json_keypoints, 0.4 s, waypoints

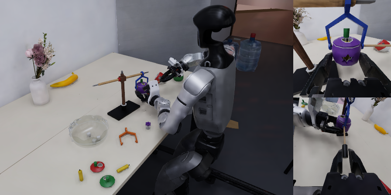R 292 -147 103, 46 76 -45, 89 -39 25, 14. L 341 -24 89, 92 -38 0, -38 -92 -5, 60. Camera -264 889 718, 46 -72 -52, -84 -54 0
{"right": {"points": [236.2, -238.6, 157.4, 276.7, -140.5, 98.9, 306.7, -153.7, 107.3]}, "left": {"points": [230.0, 22.5, 88.8, 325.4, -60.4, 87.0, 356.1, 13.2, 91.3]}}

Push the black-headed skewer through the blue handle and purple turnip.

{"right": {"points": [239.7, -227.3, 158.0, 286.2, -132.1, 100.7, 304.0, -139.9, 105.7]}, "left": {"points": [230.1, 22.9, 88.6, 328.3, -53.4, 87.3, 353.4, 6.7, 90.8]}}
